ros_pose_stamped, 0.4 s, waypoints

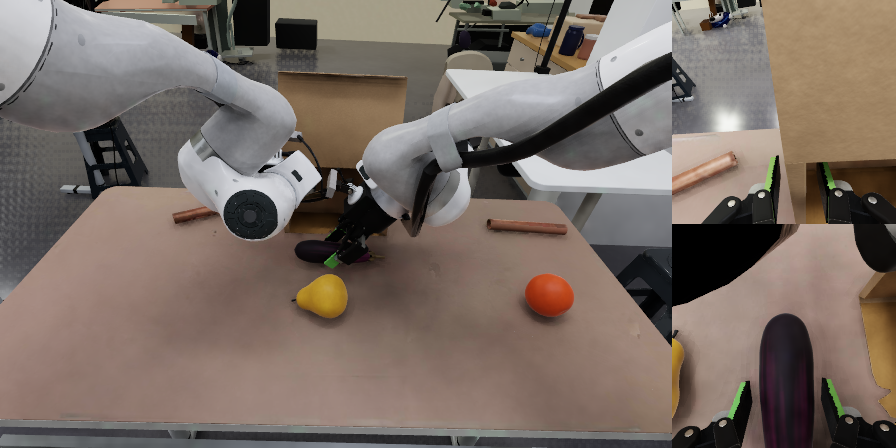R 514 28 27, 0 62 -79, 100 0 0, 66. L 621 130 122, 91 0 -42, -1 -100 -1, 37. Camera -64 33 559, 78 -2 -62, 1 -100 4
right_pose: {position: {x: 0.5136, y: 0.0277, z: 0.0270}, orientation: {x: -0.668, y: -0.669, z: -0.230, w: 0.232}}
right_gripper: {position: 0.0664}
left_pose: {position: {x: 0.6212, y: 0.1301, z: 0.1216}, orientation: {x: -0.843, y: 0.004, z: -0.538, w: 0.001}}
left_gripper: {position: 0.0372}

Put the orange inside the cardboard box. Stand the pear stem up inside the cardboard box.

right_pose: {position: {x: 0.5137, y: 0.0168, z: 0.0439}, orientation: {x: -0.668, y: -0.669, z: -0.229, w: 0.232}}
right_gripper: {position: 0.0658}
left_pose: {position: {x: 0.6023, y: 0.1304, z: 0.1316}, orientation: {x: -0.843, y: 0.004, z: -0.537, w: 0.001}}
left_gripper: {position: 0.0373}
